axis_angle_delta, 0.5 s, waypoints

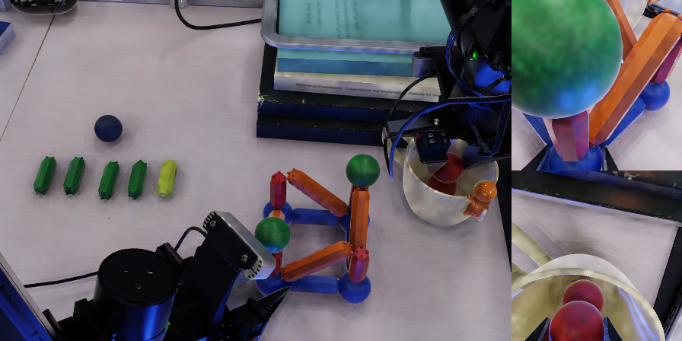R 436 -190 63, 15 3 -99, 20 -98 0, 33. L 297 -5 20, 65 -67 -37, -71 -70 0, 34. Camera -41 -26 609, 63 6 -77, 10 -100 0

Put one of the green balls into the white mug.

right position: -0.3 -0.1 -1.1; rotation: -0.10 0.97 0.23 1.1; gripper: 4.8
left position: 0.3 0.3 0.0; rotation: 0.25 0.08 0.97 1.7; gripper: 0.0
